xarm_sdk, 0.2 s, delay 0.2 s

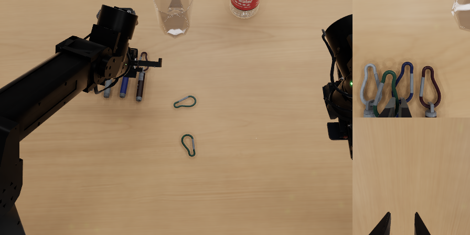R 262 -241 103, 0 0 -100, -100 0 0, 19. L 435 143 34, 49 -6 -87, -12 -99 0, 3. Camera 0 2 864, 35 4 -94, -2 -100 -5
right.set_servo_cartesian([262.0, -241.0, 102.9, 179.9, 0.1, -90.1])
right.set_gripper_position(186)
left.set_servo_cartesian([434.8, 142.6, 34.3, -179.8, -29.7, -6.8])
left.set_gripper_position(28)

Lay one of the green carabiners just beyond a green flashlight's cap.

right.set_servo_cartesian([262.0, -241.0, 103.2, 179.9, 0.1, -90.1])
right.set_gripper_position(196)
left.set_servo_cartesian([474.8, 196.7, 34.5, -180.2, -31.7, -5.5])
left.set_gripper_position(0)
